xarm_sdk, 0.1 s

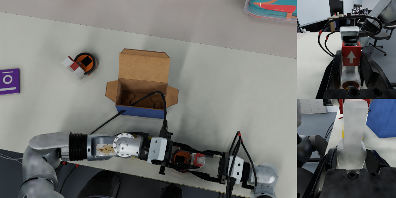R 198 -126 40, -8 98 -17, 100 8 -2, 42. L 198 -116 113, 10 -100 0, -100 -10 -1, 26. Camera 115 -26 899, 24 7 -97, 28 -96 0
right.set_servo_cartesian([198.3, -125.9, 40.2, -173.7, -80.3, 88.1])
right.set_gripper_position(437)
left.set_servo_cartesian([198.0, -115.6, 112.7, -90.9, -89.5, -173.6])
left.set_gripper_position(274)

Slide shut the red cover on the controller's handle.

right.set_servo_cartesian([195.5, -127.7, 36.3, -164.4, -79.5, 79.4])
right.set_gripper_position(287)
left.set_servo_cartesian([198.0, -115.5, 112.7, -98.9, -89.5, -165.7])
left.set_gripper_position(211)
